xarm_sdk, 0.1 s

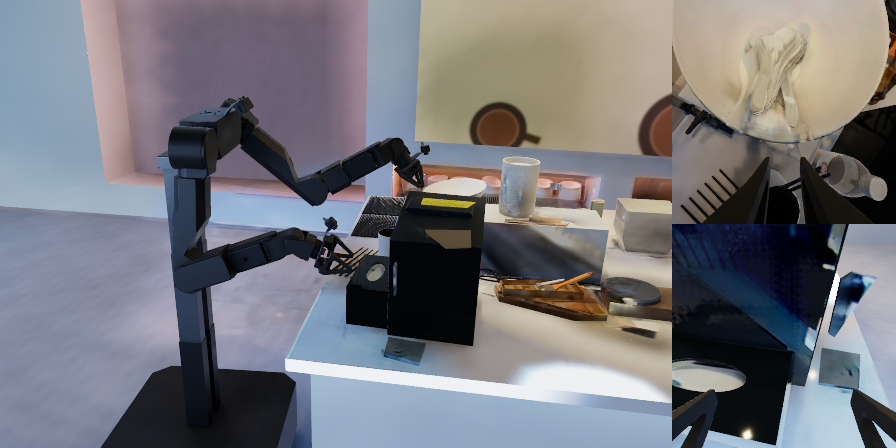R 442 -220 206, 93 3 -36, 3 -100 -1, 99. L 647 271 299, 57 7 -82, 40 -90 20, 23. Camera 579 -1764 887, -10 93 -34, 99 11 0
right.set_servo_cartesian([441.7, -220.4, 206.4, -178.3, -68.8, 0.3])
right.set_gripper_position(841)
left.set_servo_cartesian([647.4, 270.7, 299.0, 166.4, -32.7, 31.3])
left.set_gripper_position(195)

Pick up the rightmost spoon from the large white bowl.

right.set_servo_cartesian([440.7, -219.4, 204.3, -178.3, -68.7, 0.3])
left.set_servo_cartesian([661.2, 275.7, 293.5, 166.2, -29.4, 32.8])
left.set_gripper_position(206)
